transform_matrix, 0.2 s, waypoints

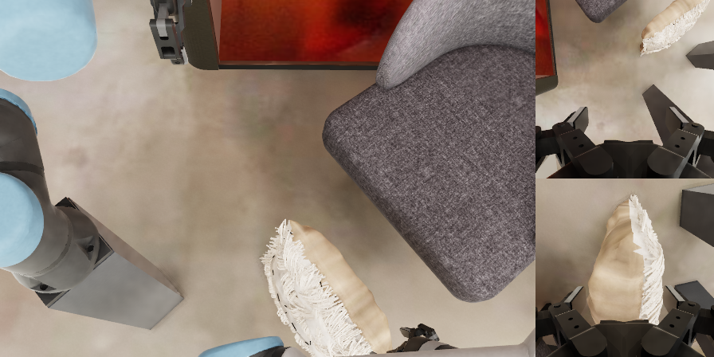R 362 -300 452, -7 36 -93, -98 15 13, 85. L 346 245 1054, 3 0 -100, -69 -72 -1, 85. Camera 149 -129 1577, 24 25 -94, 72 -69 0
right matrix: -0.187 -0.980 -0.071 0.362 -0.921 0.150 0.361 -0.300 -0.343 0.133 -0.930 0.452; gripper: 0.085
left matrix: 0.722 -0.691 0.026 0.346 -0.692 -0.722 -0.004 0.245 0.021 -0.015 -1.000 1.054; gripper: 0.085

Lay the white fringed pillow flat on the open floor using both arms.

right matrix: -0.190 -0.979 -0.070 0.361 -0.920 0.153 0.360 -0.300 -0.342 0.133 -0.930 0.452
left matrix: 0.550 -0.835 -0.025 0.454 -0.830 -0.543 -0.124 0.156 0.090 0.089 -0.992 0.934
